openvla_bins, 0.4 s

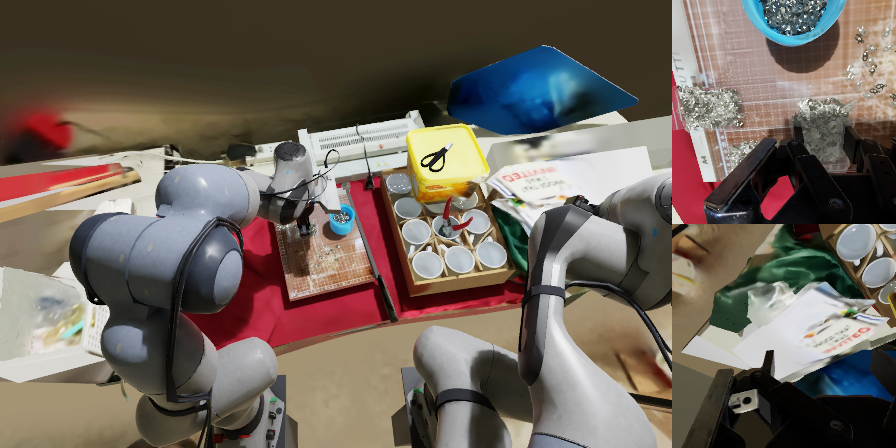R 513 2 778, 31 8 95, -82 -48 31, 88. L -91 15 1152, 3 50 86, 18 85 -50, 41. Camera 1096, -1 -51 -86

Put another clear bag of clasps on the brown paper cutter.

128 128 128 128 128 128 255 132 135 144 128 128 127 3
